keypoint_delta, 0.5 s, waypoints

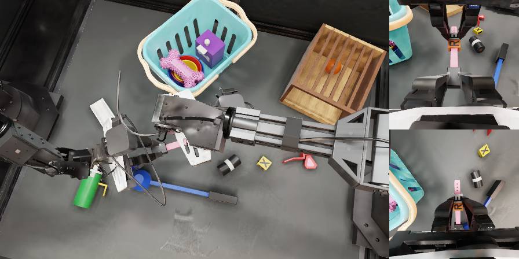R 10 623 171, 27 96 9, 29 1 -96, 25. L -90 628 141, 78 58 23, 28 -1 -96, 23. Camera 700, -1 96 29, 100 1 0

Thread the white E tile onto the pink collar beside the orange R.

R481502492512499478497499526 L500500500493500522507500477
